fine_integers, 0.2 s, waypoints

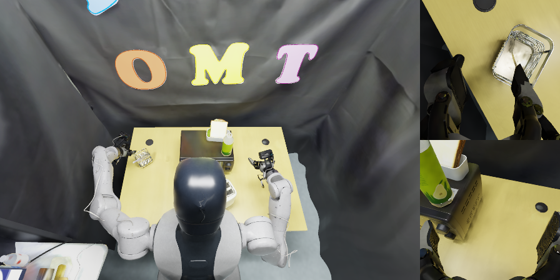R 453 -341 332, 93 26 -27, 28 -96 1, 121. L 589 455 164, 57 -30 -77, -46 -89 0, 52. Camera -131 -19 1418, 53 -4 -84, -3 -100 3
45255,-34106,33221,-23559,-3464,-17971,12060,58928,45499,16385,27244,-6710,9931,5183

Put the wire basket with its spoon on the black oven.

45255,-34106,33221,-23559,-3464,-17971,12060,58973,45585,16368,27230,-6731,9936,5086
